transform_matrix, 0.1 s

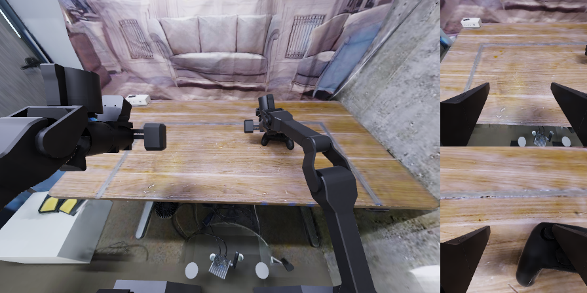R 648 -163 63, 70 -10 -71, -6 -99 8, 86. L 357 258 271, 76 3 -65, 2 -100 -3, 86. Camera 58 27 545, 69 3 -72, 3 -100 -2
right matrix: 0.711 -0.062 0.700 0.648 0.013 -0.995 -0.102 -0.163 0.703 0.082 -0.707 0.063; gripper: 0.086
left matrix: 0.648 0.019 0.762 0.357 -0.007 -0.999 0.032 0.258 0.762 -0.026 -0.647 0.271; gripper: 0.086

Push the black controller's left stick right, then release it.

right matrix: 0.720 -0.057 0.691 0.646 0.018 -0.995 -0.101 -0.169 0.693 0.085 -0.716 0.058
left matrix: 0.648 0.020 0.762 0.357 -0.008 -0.999 0.032 0.258 0.762 -0.027 -0.647 0.271
